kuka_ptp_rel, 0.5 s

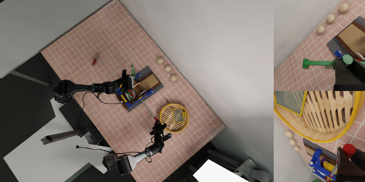R joints -18 109 -69 54 48 31, 436 -310 91, 47 47 -75, -86 4 -51, 18. L joints -37 112 -98 40 42 -11, 489 51 213, 78 -4 -63, -47 -70 -54, 15. Camera 341 -178 1400, 9 11 -99, 78 -63 0

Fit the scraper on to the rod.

R: GRIP(0.0)
L: PTP_REL {A1 -5.94, A2 1.49, A3 -3.53, A4 1.41, A5 4.47, A6 -23.84}
L: GRIP(0.0)
